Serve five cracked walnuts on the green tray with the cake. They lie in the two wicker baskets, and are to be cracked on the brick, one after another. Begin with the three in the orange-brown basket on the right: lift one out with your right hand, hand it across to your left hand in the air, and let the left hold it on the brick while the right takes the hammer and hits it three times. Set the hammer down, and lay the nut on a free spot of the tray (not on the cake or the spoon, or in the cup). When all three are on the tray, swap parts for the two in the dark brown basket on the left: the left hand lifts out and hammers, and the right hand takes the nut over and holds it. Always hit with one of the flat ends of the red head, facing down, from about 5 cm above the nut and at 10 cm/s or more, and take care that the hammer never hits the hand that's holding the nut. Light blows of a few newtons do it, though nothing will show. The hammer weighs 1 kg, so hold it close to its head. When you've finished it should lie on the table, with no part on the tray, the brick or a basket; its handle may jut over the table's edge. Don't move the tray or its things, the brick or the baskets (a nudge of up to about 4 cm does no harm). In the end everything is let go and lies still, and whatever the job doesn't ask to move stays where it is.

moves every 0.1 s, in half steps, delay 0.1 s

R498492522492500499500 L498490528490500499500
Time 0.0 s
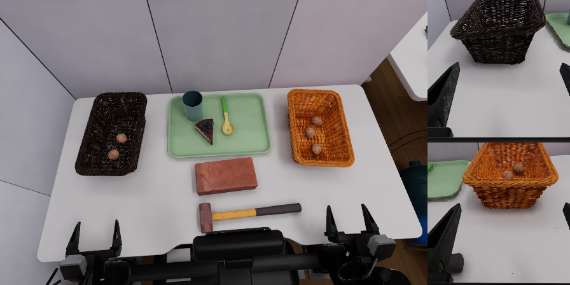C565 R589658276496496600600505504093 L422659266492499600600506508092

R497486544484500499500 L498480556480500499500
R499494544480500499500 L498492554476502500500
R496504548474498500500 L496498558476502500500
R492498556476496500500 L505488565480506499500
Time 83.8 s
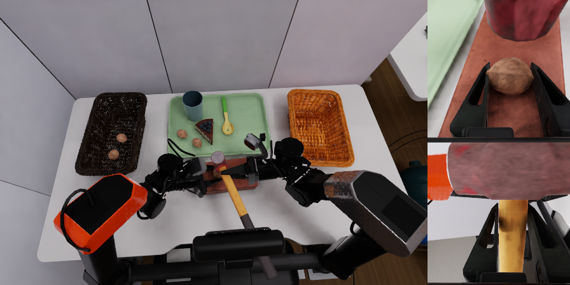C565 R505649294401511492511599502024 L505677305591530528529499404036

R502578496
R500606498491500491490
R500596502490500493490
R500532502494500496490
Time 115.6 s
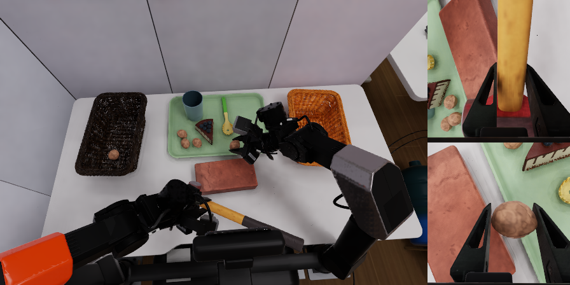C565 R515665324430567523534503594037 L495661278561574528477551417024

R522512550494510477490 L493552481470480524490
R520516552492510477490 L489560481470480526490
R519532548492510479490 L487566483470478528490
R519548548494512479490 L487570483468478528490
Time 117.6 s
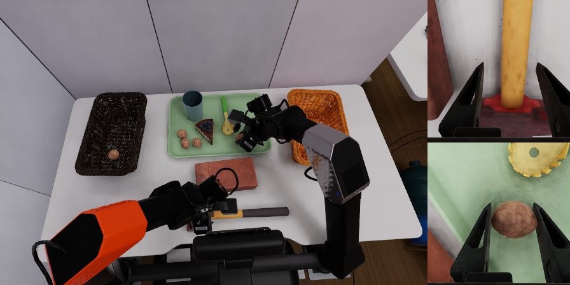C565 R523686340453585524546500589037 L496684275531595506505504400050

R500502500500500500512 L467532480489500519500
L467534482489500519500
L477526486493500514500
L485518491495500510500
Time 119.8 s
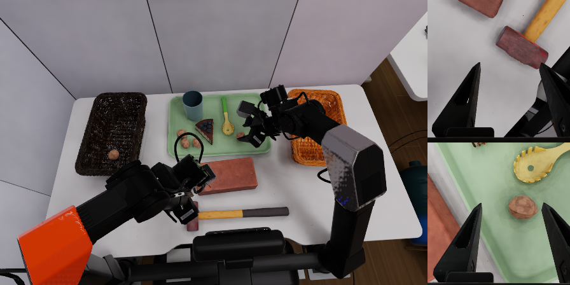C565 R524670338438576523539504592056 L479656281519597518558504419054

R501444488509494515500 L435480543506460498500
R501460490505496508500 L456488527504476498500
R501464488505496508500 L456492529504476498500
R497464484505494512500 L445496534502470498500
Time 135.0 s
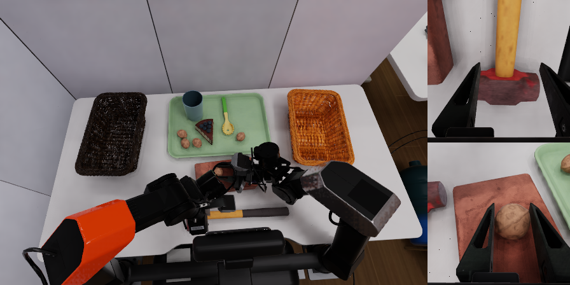C565 R500674305405527513513500599031 L492676273525597501508499400054

R504512500 L498506498
R504512500
R504512500
R504512500
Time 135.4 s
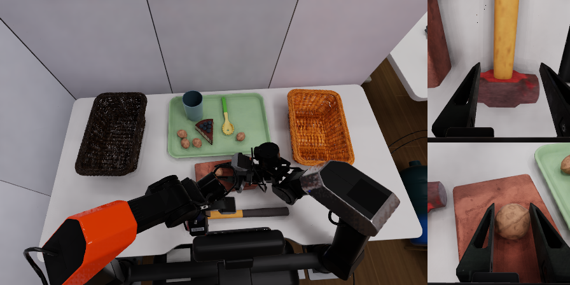C565 R500674305404527512513499599031 L492677272525597502507500400054

R504512500
R504510500
R504510500
R504510500
R504510500
R504508500
R502508500
R502508500
R502508500
R502508500
R502508500
R502508500
R502508500
R502508500
R502508500
R502506500 L506522502500504500500
R502504500 L512544505
R502504500 L508552503498504502490
R502504500 L502548502498502504490
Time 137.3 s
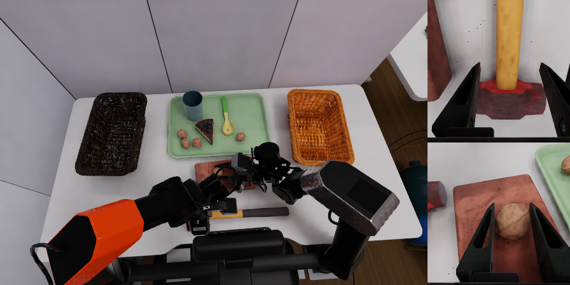C565 R500674305404527512512499599031 L494682273525597502505501400052

R502504500 L500536502498500502494
R502504500 L498528500
R502504500 L498516500498500500460
R502504500 L498506500498500500460
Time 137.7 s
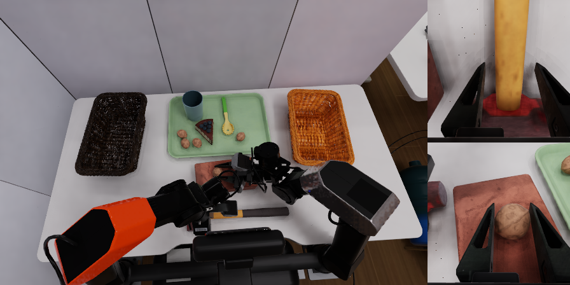C565 R500674305404527512512499599031 L494688273524597501503500400038

R502504500 L500502502500498500469
R502504500 L500500500498498500477
R502504500 L498500500498500500477
R502504500 L500500500498500500477
R502504500 L502474500511508491490
R502504500 L504446502521516484490
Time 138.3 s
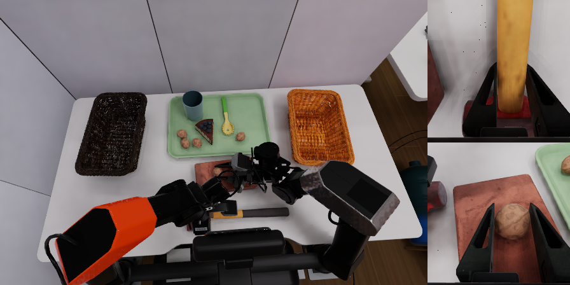C565 R500674305404527512512499599031 L494689273525597502503501400024

R502504500 L502428506530522478490
R502504500 L509412511534522472490
R502504500 L521408518537522467490
R502504500 L521412518537522467490
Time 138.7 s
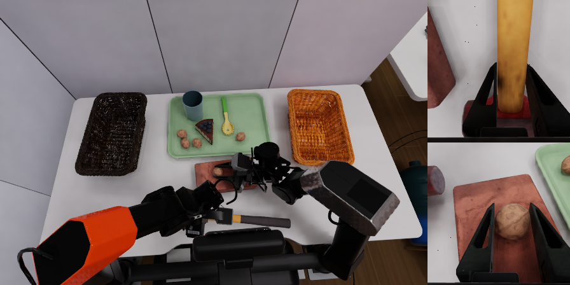C565 R500674305404527512512499599031 L493682273532594510488515402024

R502504500 L518422521537520467490
R502504500 L518424521537520467490
R502504500 L520428526537520467490
R502504500 L522428528537520465490
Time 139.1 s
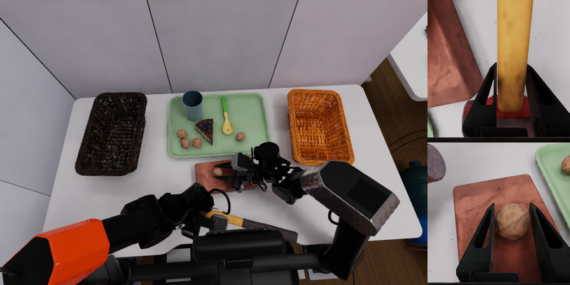C565 R500674305404527512512499599031 L494674275547586520475535410024

R502504500 L522432530537520465490
R502504500 L522432532539520465490
R502504500 L522432534539520465490
R502504500 L523432536539520463490
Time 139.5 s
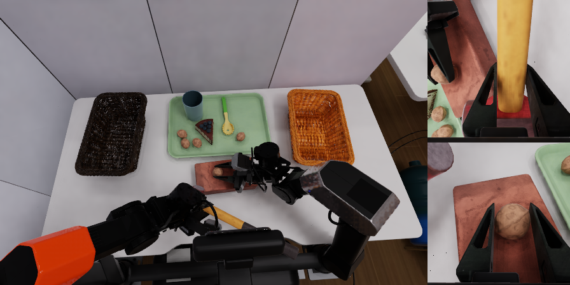C565 R500674305404527512512499599031 L497669278562574525467554423024

R502504500 L523430538539518463490
R502504500 L521430540539518465490
R502504500 L521428540539518465490
R502504500 L523428542541518463490
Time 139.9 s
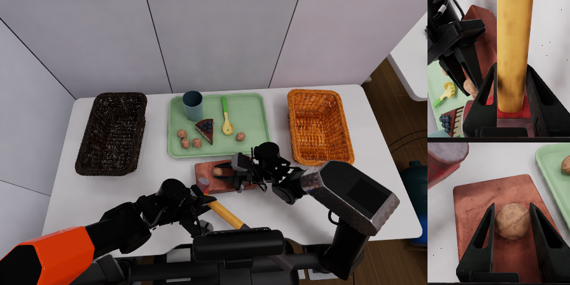C565 R500674305404527512512499599031 L499666282577559525466571439024

R502504500 L523430542541520463490
R502504500 L521434540541520467490
R502504500 L519434542541518467490
R502504500 L521432542543520465490
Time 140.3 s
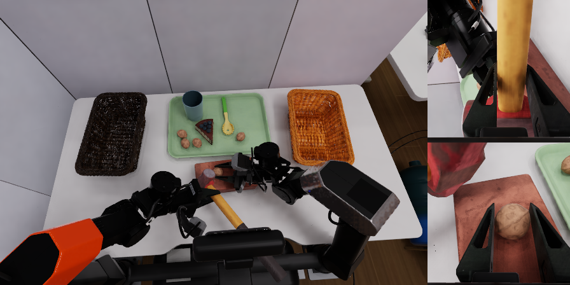C565 R500674305404527512512499599031 L502661286589541521470586458024

R502504500 L519434540541518467490
R502504500 L515440537536514473490
R502504500 L512444531532512476490
R502504500 L508448523525506482490
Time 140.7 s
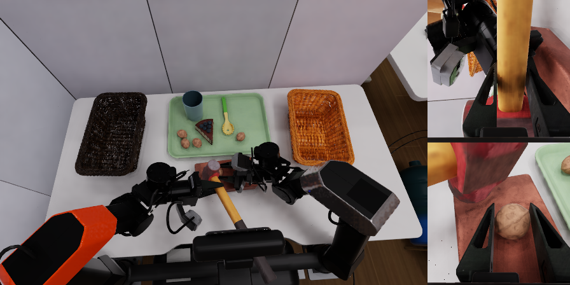C565 R500674305404527512512499599031 L505658291596526515479594475024

R502504500 L508444521525506482490
R502504500 L511440519528508478490
R502504500 L512436523532510476490
R502504500 L510438523532508478490
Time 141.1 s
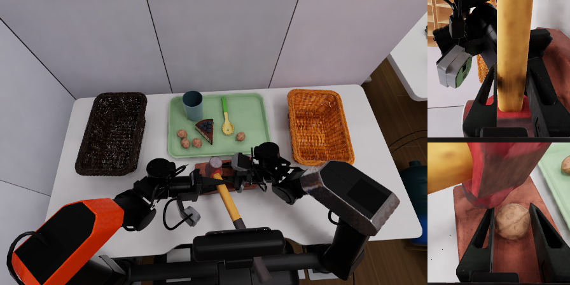C565 R500674305404527512512499599031 L506657293598519511483597482024

R502504500 L506444521527506482490
R502504500 L505446514523504484490
R502504500 L503446510521502486490
R502504500 L503446508519500487490
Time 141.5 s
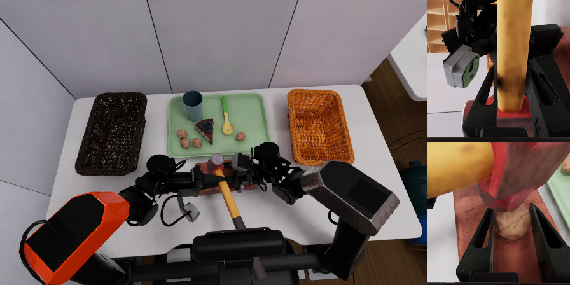C565 R500674305404527512512499599031 L507656295599515508486598487024

R502504500 L503444508519500487490
R502504500 L503444508519500487490
R502504500 L502454504517500489490
R502504500 L500472502511500493490
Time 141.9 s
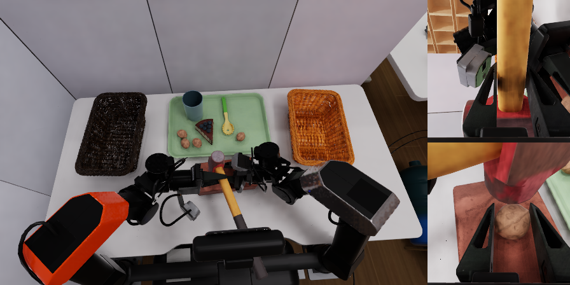C565 R500674305404527512512499599031 L508652296599511508490599492024

R502504500 L500490500
R502504500
R502504500
R502504500
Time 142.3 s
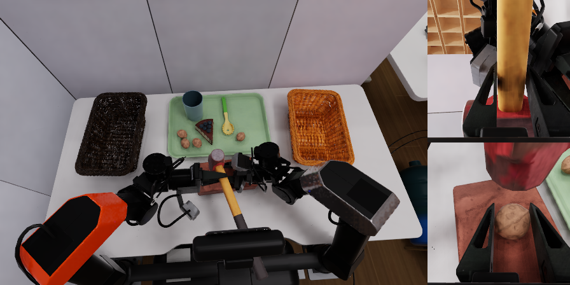C565 R500674305404527512512499599031 L508650296599509508492600495024

R502504500
R502504500
R502504500
R502504500
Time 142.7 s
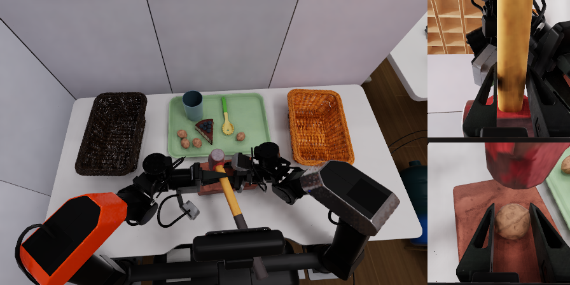C565 R500674305404527512512499599031 L508649296599508509492600496024

R502504500 L498484500
R502504500 L498466500
R502504500 L500496500
R502504500 L500532502
R502504500 L500576500
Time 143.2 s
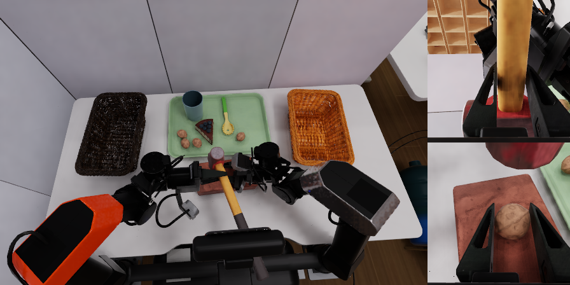C565 R500674305404527512512499599031 L508646296599506509494600498024

R502504500 L500602500492500505490
R502504500 L502592500492500505490
R502504500 L502528502494500504490
R502504500 L500472502494500506490
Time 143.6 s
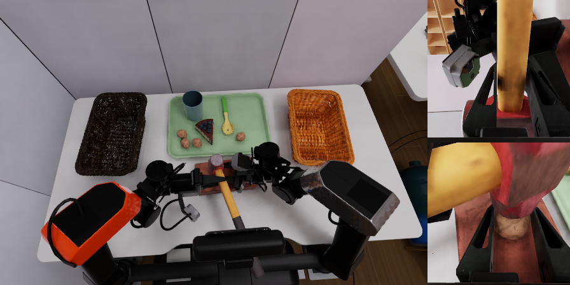C565 R500674305404527512512499599031 L508658296599506509494600499024

R502504500 L500452500494500506490
R502504500 L498428498
R502504500 L500412500506500496490
R502504500 L500466498504500496490
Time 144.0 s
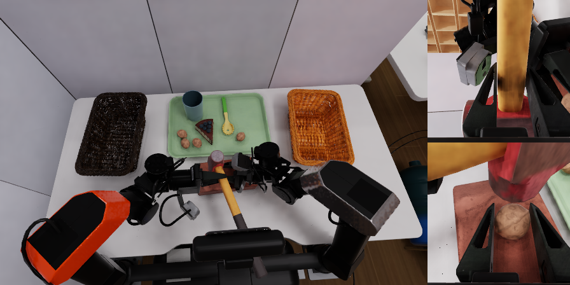C565 R500674305404527512512499599031 L507651296599511509490599493024

R502504500 L500524498504500496490
R502504500 L500578496
R502504500 L502604498492502505490
R502504500 L502592500492502505490
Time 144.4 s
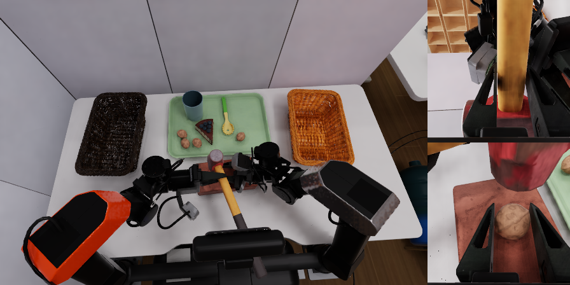C565 R500674305404527512512499599031 L507653296599507510494600498024

R502504500 L502526500494502504490
R502504500 L500472502494500504490
R502504500 L498452500494498504490
R502504500 L498428498
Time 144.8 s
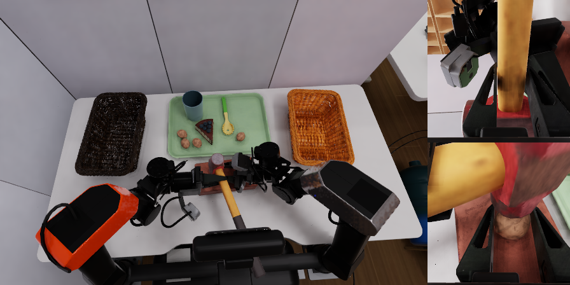C565 R501674305404527512512500599031 L508657296599510508491599494024

R500504500 L500412498506500496490
R502504500 L500464498504500496490
L500524496
R502504500 L502576496
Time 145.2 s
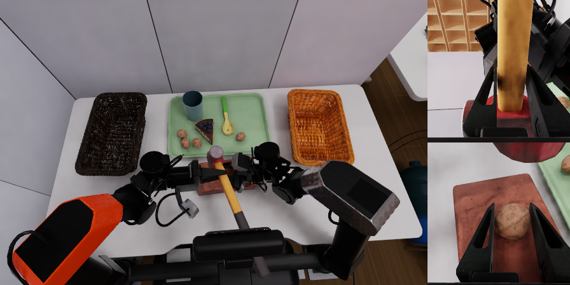C565 R501674305404527512512500599031 L507646297599506510494600498024

R502504500 L502604498491502507490
L502592500494502506490
R502504500 L502526500
L500472500494500504490
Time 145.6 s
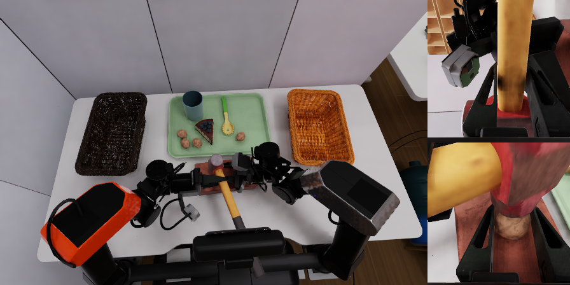C565 R501674305404527512512500599031 L508658296599507509494600498024

L500452500494498504490
L495434492492494505490
R500504500 L491424485487488507490
L488440471481484511490
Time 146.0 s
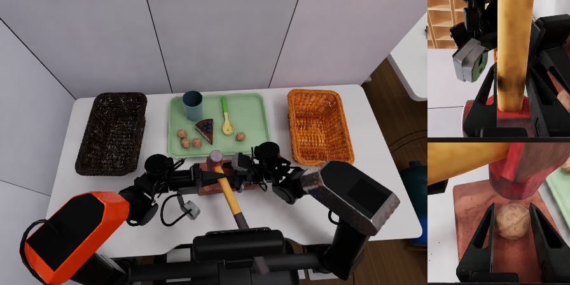C565 R501674305404527512512500599031 L507653297598514513487599488024

L489456465481484513490
R508488503498502494490 L487480465479482514490
R516474505497504490490 L486492467477482514490
R527460514495508486490 L488496467477484514490
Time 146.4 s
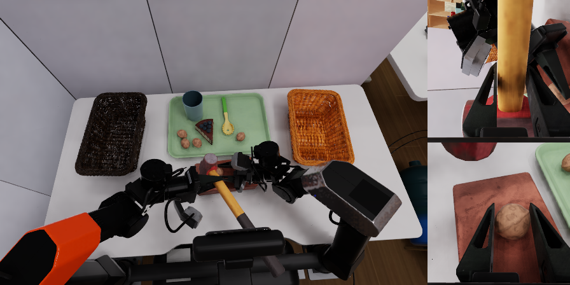C565 R501674305405530512513501599031 L503649292593528523479593470024

R532448522499510486490 L490498467477484514490
R534440535503510486490 L492500471477482514490
R529436538505510488490 L492504471475482516490
R525436544507510490490 L492508471475484516490
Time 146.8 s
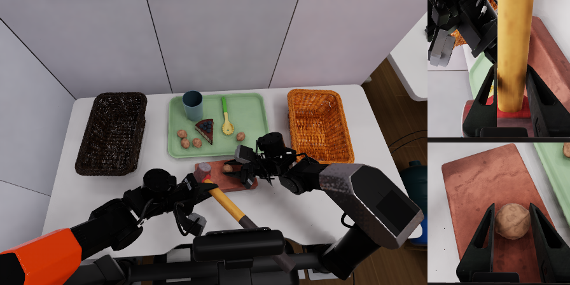C565 R509674308414548514520507598030 L500652287584545530474583450024

R523440544507508492490 L492510473475484516490
R523446546507508492490 L494514475475482516490
R522454548507508490490 L494518475475482516490
R522458548507508490490 L494524475475482516490
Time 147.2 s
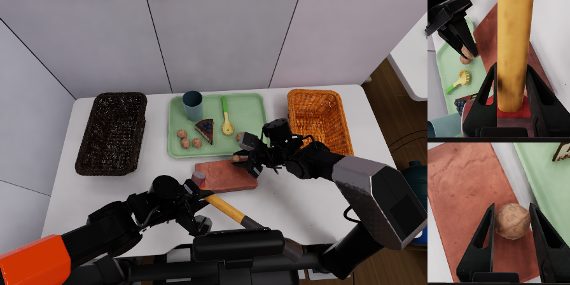C565 R517671315422560518527507596030 L497655282574560532474569432024

R522462550505508490490 L494530477473482518490
R522468550505508488490 L494536477472482522490
R522470552505508488490 L494540479472482522490
R522474552503508488490 L494544479472482522490
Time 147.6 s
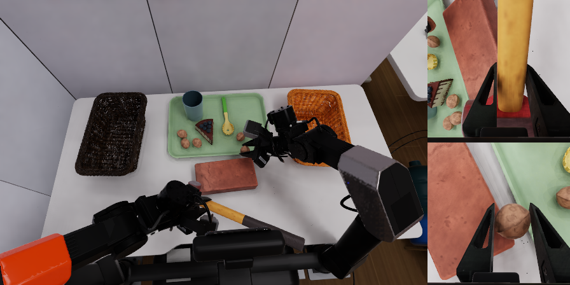C565 R524669322432570520534506594030 L495660278562573530478553418024

R524476554505508486490 L491548481470482522490
R522482554505508486490 L491552481470480524490
R522486552505508488490 L489556483470480526490
R520504550503508488490 L489562483470482526490
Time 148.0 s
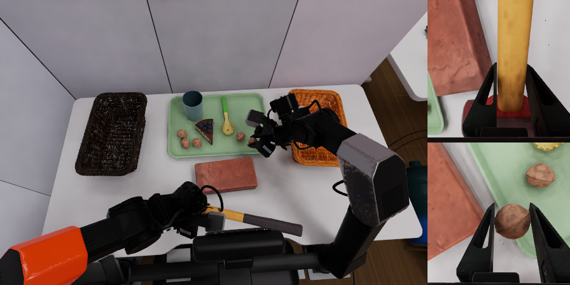C565 R531670330444580521541504591030 L494667275550584523486535407024

R518518550503508488490 L489568483468480526490
R507528539504504494490 L489568485470482526490
R500528530508502501490 L487564487474486524490
R496522522510500501490 L485556489476488522490
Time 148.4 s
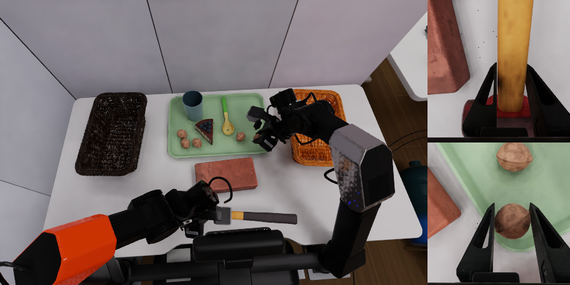C565 R537677335453586521546503589030 L494676274538592514495517402024

R493502516510500503490 L485538491485492517490
R489494515510500505490 L484534493487492515490
R487494517510500507490 L485532491485492515490
R489496517512500507490 L485534491485492515490
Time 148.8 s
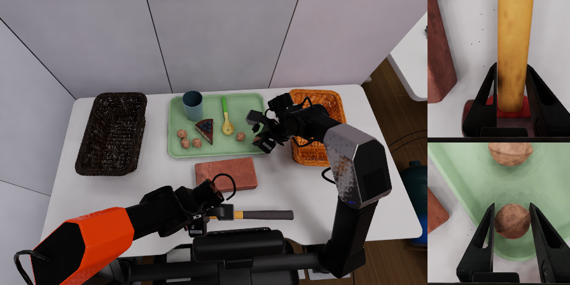C565 R538683336455587520546503589030 L494681273532594509500510400024

R489494515510500507490 L483534489485494515490
R489490513510500505490 L481532489487494515490
R489492515510500505490 L481530489487494515490
R489498515510498505490 L481528489487494515490
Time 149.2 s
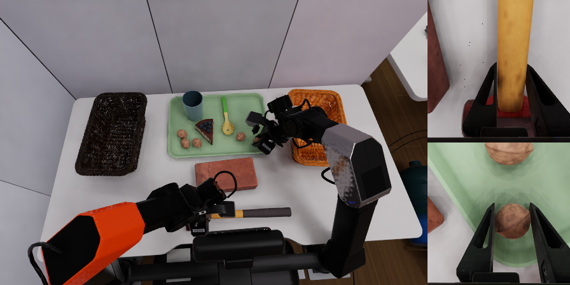C565 R538685336454587521546503589030 L494685273529596505503505400024

R489496515510498505490 L481522489489496513490
R489496513508500505490 L481518489491498511531
R489496513508500503490 L481514487491500511531
R489498513508500503521 L479516486493500512526
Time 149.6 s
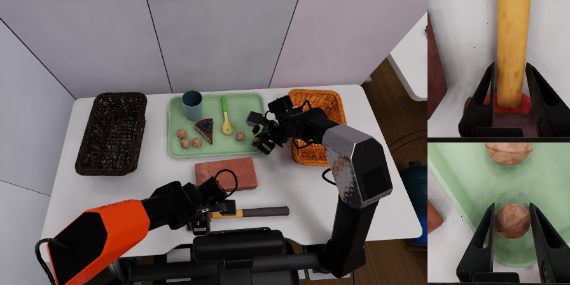C565 R537685337454586522546502589030 L495686274530595505505503400037

R489498513506500502521 L469528482489498517507
R489498511506498502517 L467530480489498519500
R487482513510498507500 L465530479489500519500
R489482509508500505500 L467532480489500519500
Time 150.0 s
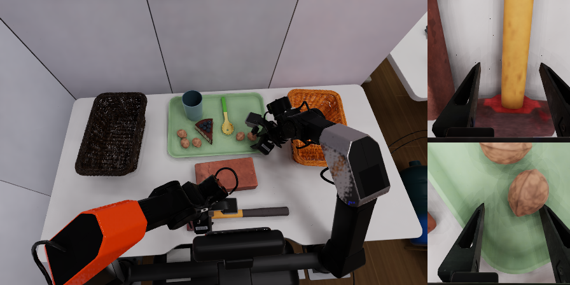C565 R538688338454586522546501589049 L496684275531595506506504400053

R494486506 L477524486491500513500
R496490504 L485516491495500508500
R496492502 L490508495
R496494502 L494502496
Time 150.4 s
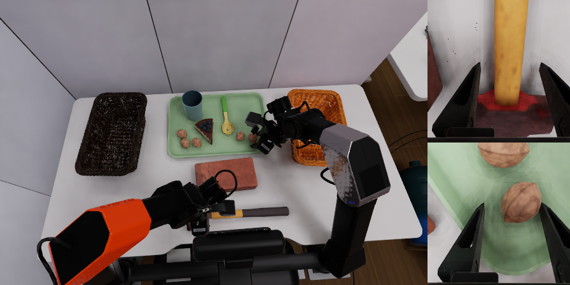C565 R537687338454586523546501589049 L493687273526597502505501400053

R498496500
hold
hold
hold
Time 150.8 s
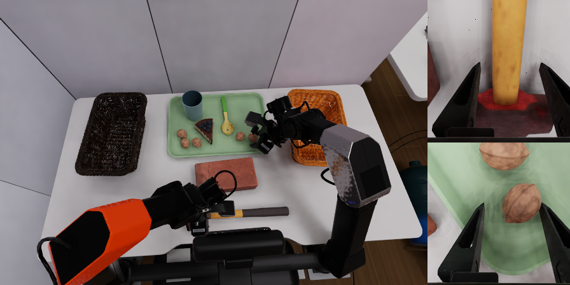C565 R537686338454585524546500589049 L493688272525597502505500400054

hold
R500478500 L496468502
R502456500 L492438503
R506432500 L483406511
R512420497 L471394514504498494500
R520416496 L455394517504498494500
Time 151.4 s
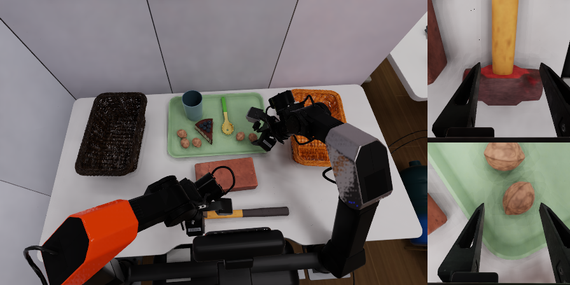C565 R537678337454586523546501589049 L489677272522597500506499400054

R527414494 L446398520505500492500
R535418493 L436404521505498492500
R539422489 L430408523507496492500
R545426485 L424414522507498492500
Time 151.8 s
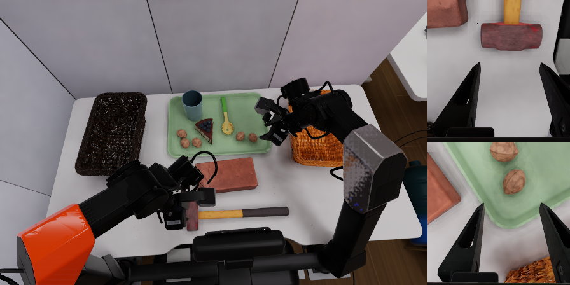C565 R542663335454585523546501589049 L477659275524597502505501400054

R549428484 L422418522507498492500
R533456490 L453448517504496494500
R514482499 L483478509504494496500
L500496502
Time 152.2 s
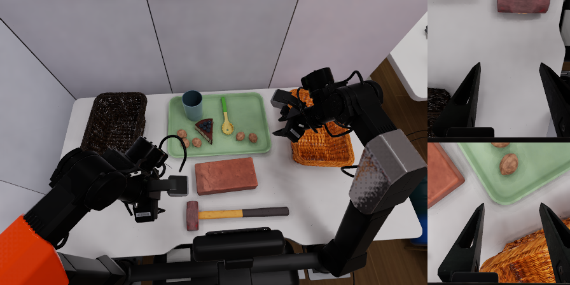C565 R549652333453585525546500589049 L466647279527596505506504400054

hold
R502502502
hold
hold
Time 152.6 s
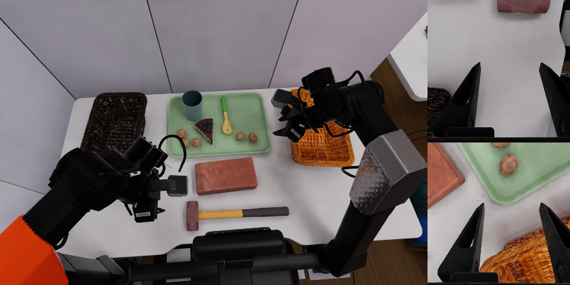C565 R549652333453585525546499589049 L465647279527596505506504400054

hold
hold
hold
hold
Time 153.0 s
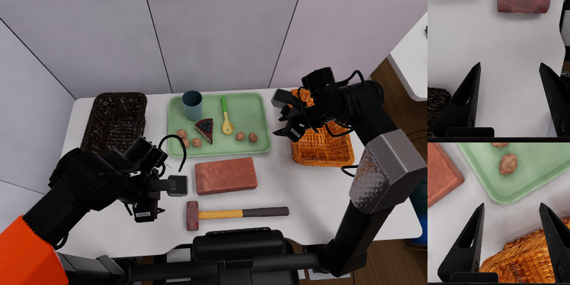C565 R549652333453585525546500589049 L465647279527596505506504400054

hold
hold
hold
hold
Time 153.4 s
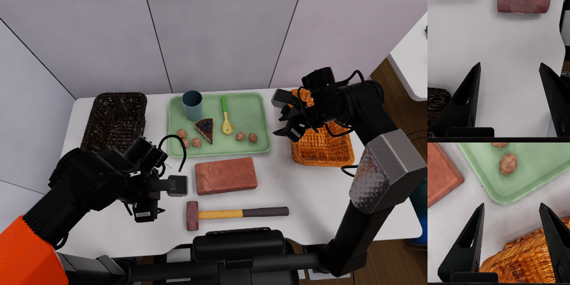C565 R549652333453585525546500589049 L465647279527596505506504400054

hold
hold
hold
hold
